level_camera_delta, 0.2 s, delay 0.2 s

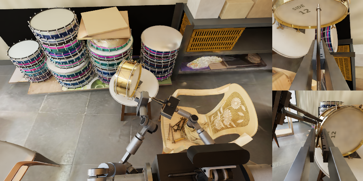R 133 957 611, -86 0 50, 50 -2 86, 8. L 47 956 658, -1 39 92, 24 -89 38, 5. Camera 1328, 1 81 58, 100 -1 0

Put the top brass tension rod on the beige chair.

R496500502500500500492 L500500500500500500495
